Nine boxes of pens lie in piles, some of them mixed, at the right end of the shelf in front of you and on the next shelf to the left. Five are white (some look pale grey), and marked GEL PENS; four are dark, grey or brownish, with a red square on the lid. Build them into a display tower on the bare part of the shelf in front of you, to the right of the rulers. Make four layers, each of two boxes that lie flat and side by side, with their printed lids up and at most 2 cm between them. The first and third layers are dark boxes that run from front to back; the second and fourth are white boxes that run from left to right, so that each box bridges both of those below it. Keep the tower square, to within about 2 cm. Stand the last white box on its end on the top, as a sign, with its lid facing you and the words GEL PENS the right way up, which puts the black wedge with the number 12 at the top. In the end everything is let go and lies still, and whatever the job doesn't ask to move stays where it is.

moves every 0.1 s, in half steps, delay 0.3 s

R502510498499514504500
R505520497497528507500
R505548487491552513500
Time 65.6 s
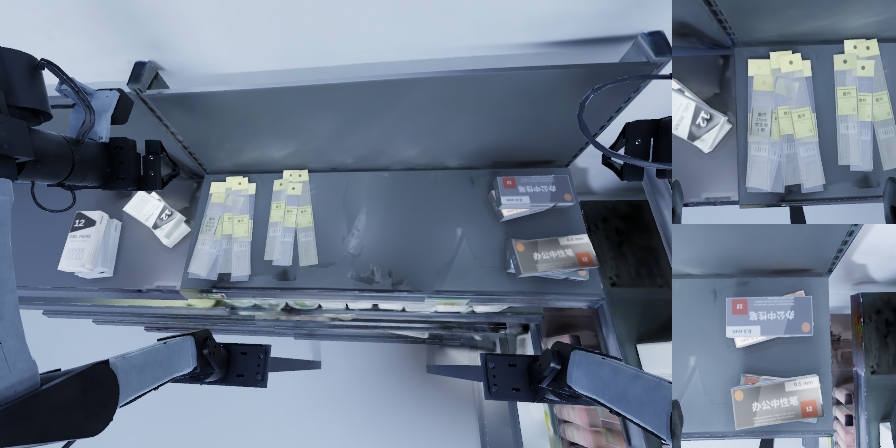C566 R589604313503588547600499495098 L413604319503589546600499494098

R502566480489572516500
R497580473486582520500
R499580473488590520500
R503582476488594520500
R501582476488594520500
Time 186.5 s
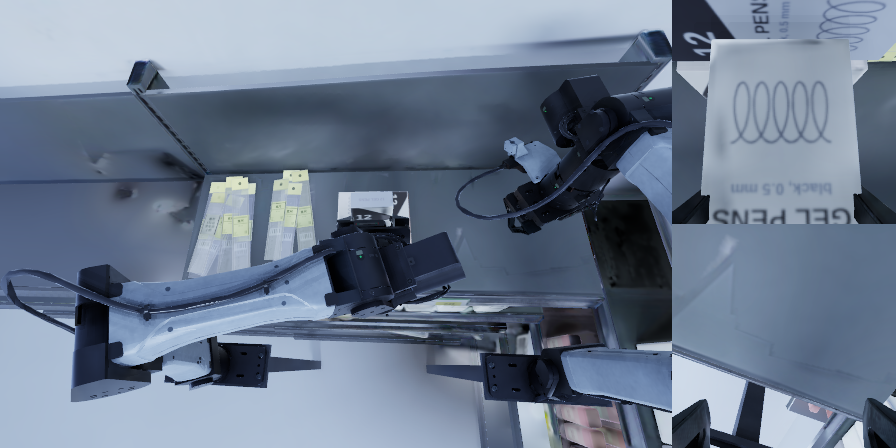C566 R566640306500600500592500539072 L500632306498565576400498500058

L500514498
L499514496
L499512496
L499512496
L499512496
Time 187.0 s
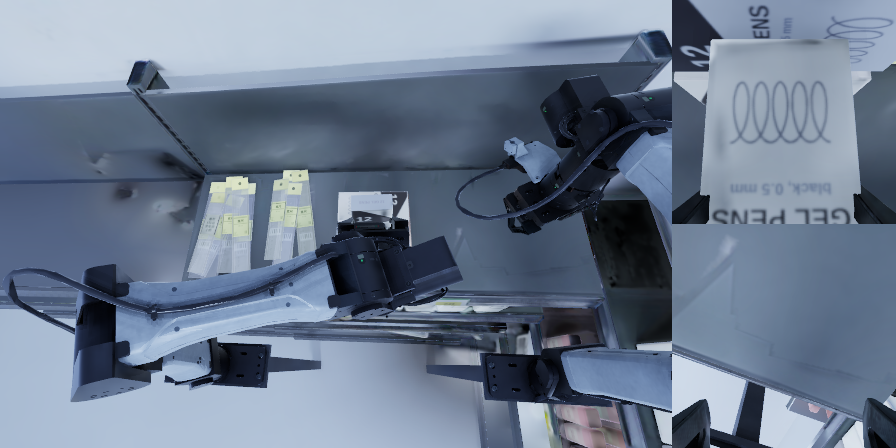C566 R566640306500600500592500539072 L500634306499564577400499499058

L499512496
L499510496
L499510496496502501514
L499510496496502501508
L499510496496502501523
L500498498498500500514
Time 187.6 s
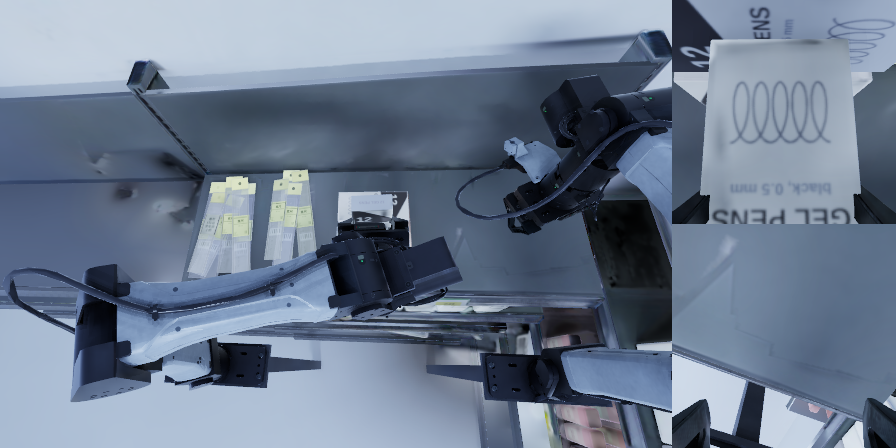C566 R566640306500600500592500539072 L500634306499564577400499499059

L500494500500500500525
L498494502500498500517
L495486493500498502509
L493476484
L491464472
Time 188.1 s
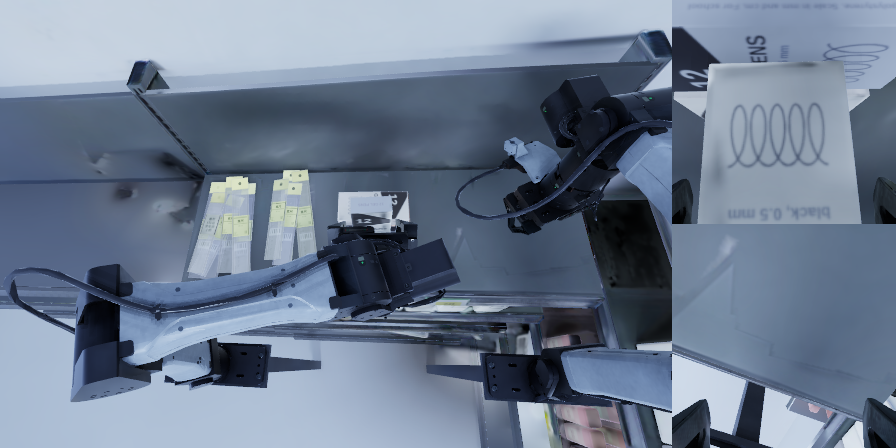C566 R566640306500600500592500539072 L500636305499566575400498500093

L493454462502496502500
L491438451
L490426445504496501500
L492438456504496501500
L492456468506496501500
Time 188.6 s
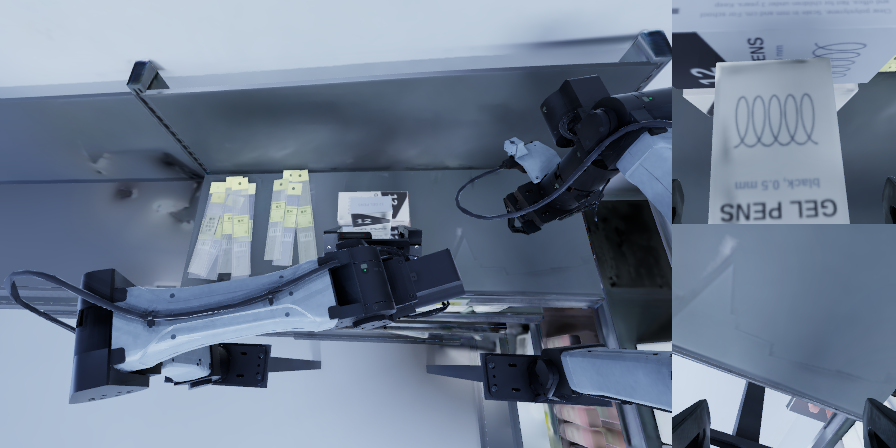C566 R566640306500600500592500539072 L500633301499567574400497501098

L490476488506494503500
L490488498505494505500
L493492503505496505500
L497492504506498503500
L499492504506498503500
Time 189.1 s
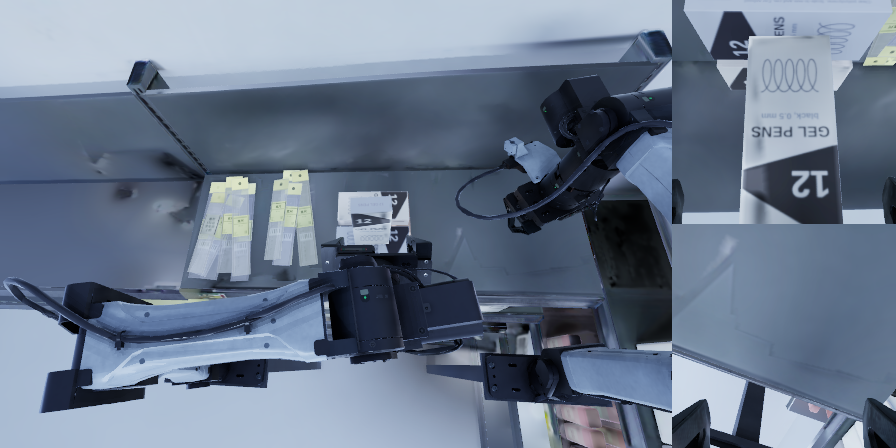C566 R566640306500600500592500539072 L501623293501567574400501501098

L499492504506498501500
L499494504506498501500
L499496504
hold
hold
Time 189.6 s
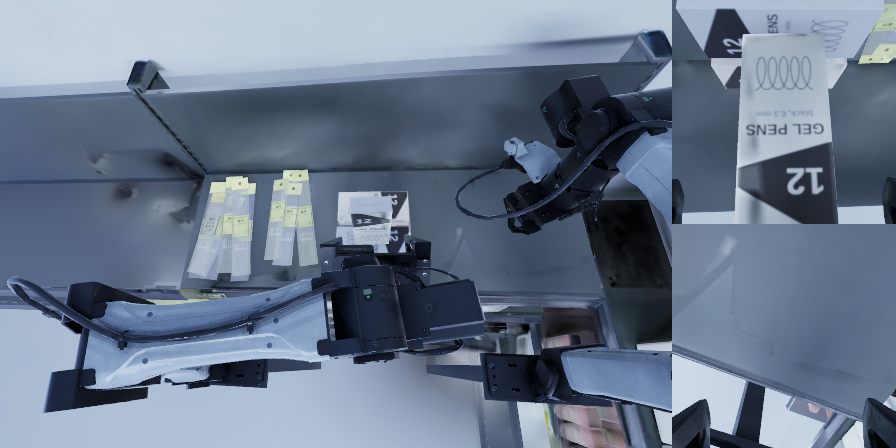C566 R566640306500600500592500539072 L500623293500566575400499500098

hold
hold
hold
hold
hold
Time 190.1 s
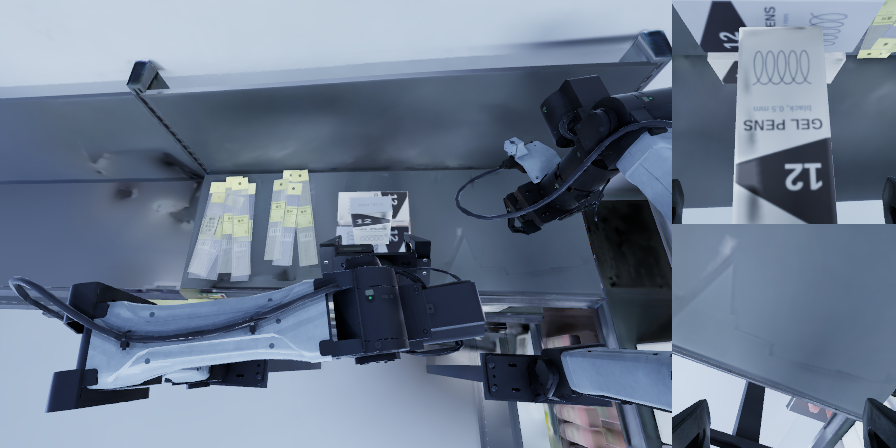C566 R566640306500600500592500539072 L500622293499565576400499500098

hold
hold
hold
hold
hold
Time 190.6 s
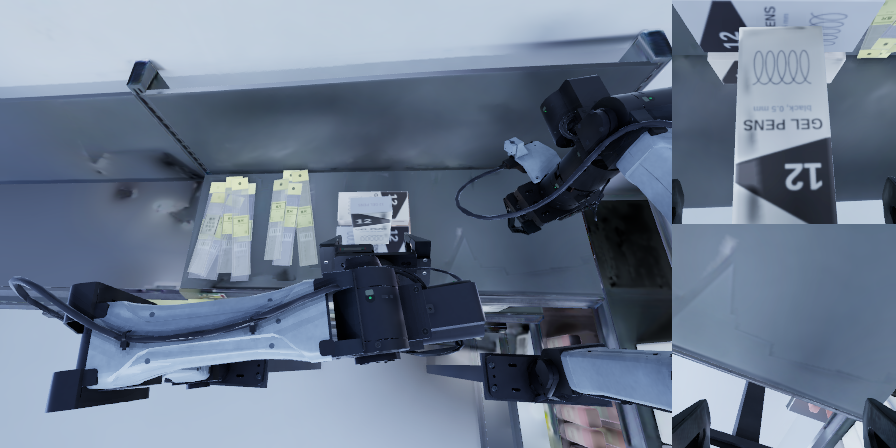C566 R566640306500600500592500539072 L500622293499565576400499500098

hold
hold
hold
hold
hold
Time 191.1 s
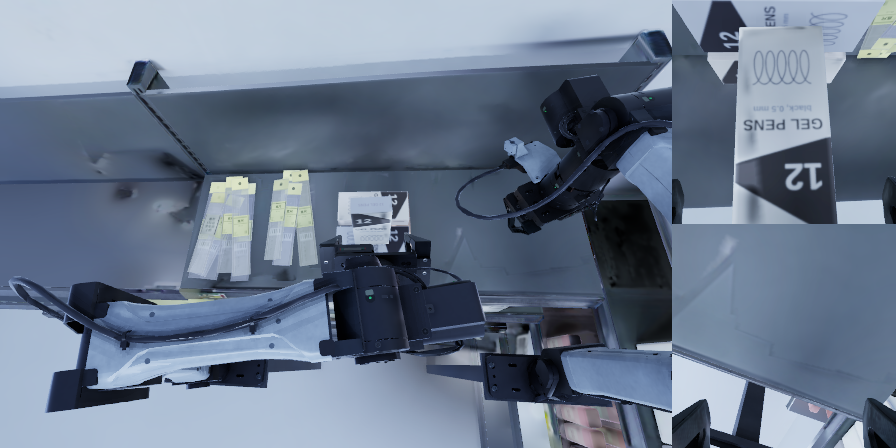C566 R566640306500600500592500539072 L500622293499565576400499500098

done
